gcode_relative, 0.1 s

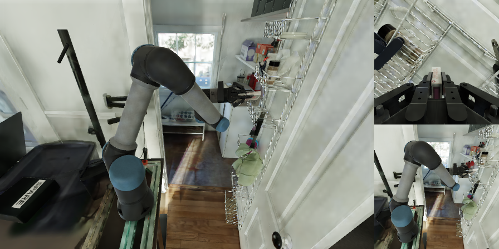R 544 312 379, 98 -19 12, -3 -63 -78, 13. Camera 186 -380 650, 6 84 -54, 100 -6 2

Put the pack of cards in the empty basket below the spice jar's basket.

G91 G1 X5.6 Y-1.3 Z-0.2 A0.0 B0.0 C0.0 S0.0
